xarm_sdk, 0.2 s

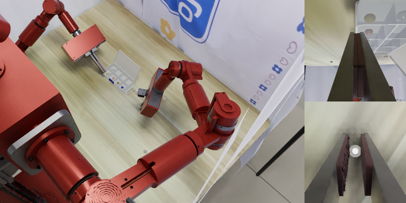R 364 -86 15, -18 29 -94, 85 52 0, 10. L 353 149 37, 1 -80 -60, 100 0 2, 0. Camera -7 -528 1024, 35 37 -86, 73 -69 0
right.set_servo_cartesian([364.3, -86.4, 14.5, 179.8, -20.0, 121.7])
right.set_gripper_position(91)
left.set_servo_cartesian([352.7, 149.2, 36.7, 177.8, 52.9, 88.1])
left.set_gripper_position(0)

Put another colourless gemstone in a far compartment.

right.set_servo_cartesian([364.1, -86.4, 25.7, 179.9, -20.0, 121.6])
right.set_gripper_position(39)
left.set_servo_cartesian([351.6, 151.9, 33.2, 178.5, 51.8, 88.7])
